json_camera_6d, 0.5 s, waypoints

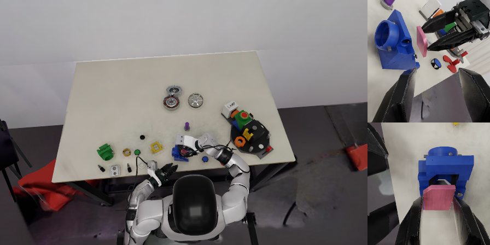R 8 143 1051, -57 38 73, 11 -85 52, 33. L -48 200 1006, 72 -52 45, 54 4 -84, 44. Camera 1049, 0 -50 -87
{"right": {"position": [0.008, 0.143, 1.051], "rotation": [-0.815, -0.374, -0.442, 0.107, -0.848, 0.520], "gripper": 0.033}, "left": {"position": [-0.048, 0.200, 1.006], "rotation": [-0.424, -0.851, -0.311, 0.543, 0.036, -0.839], "gripper": 0.044}}

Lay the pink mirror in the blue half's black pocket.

{"right": {"position": [0.006, 0.141, 1.060], "rotation": [-0.829, -0.357, -0.430, 0.116, -0.863, 0.492], "gripper": 0.020}, "left": {"position": [-0.048, 0.200, 1.005], "rotation": [-0.424, -0.851, -0.311, 0.542, 0.036, -0.840], "gripper": 0.044}}
